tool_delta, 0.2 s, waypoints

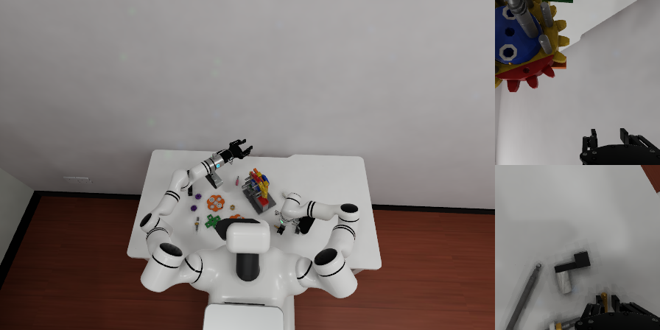R 144 1351 428, -2 100 2, -54 0 -84, 18. L -21 1066 719, 79 12 61, -61 4 79, 42. Camera 1373, -1 87 50, 100 2 0

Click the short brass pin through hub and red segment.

R500500505500500500499 L500500500500500500499
